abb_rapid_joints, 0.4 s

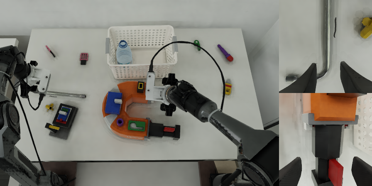R joints 37 93 -59 -14 39 -40, 312 -105 96, 40 7 -91, 91 -10 39, 65. L joints 15 112 -81 -2 64 111, 363 395 58, -1 0 -100, -100 9 1, 30. Camera 2 5 856, 39 -1 -92, -1 -100 1
T_ROB_R: MoveAbsJ [37.2,93.4,-59.0,-14.0,38.9,-40.0], vmax, fine, tool0;
T_ROB_R: g_MoveTo 64.6;
T_ROB_L: MoveAbsJ [15.1,112.5,-80.7,-2.0,63.9,110.7], vmax, fine, tool0;
T_ROB_L: g_MoveTo 30.3;

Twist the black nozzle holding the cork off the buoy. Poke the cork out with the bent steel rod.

T_ROB_R: MoveAbsJ [37.2,93.4,-59.1,-14.0,38.8,-39.1], vmax, fine, tool0;
T_ROB_R: g_MoveTo 64.0;
T_ROB_L: MoveAbsJ [15.8,112.6,-79.7,-2.1,61.9,112.6], vmax, fine, tool0;
T_ROB_L: g_MoveTo 29.7;
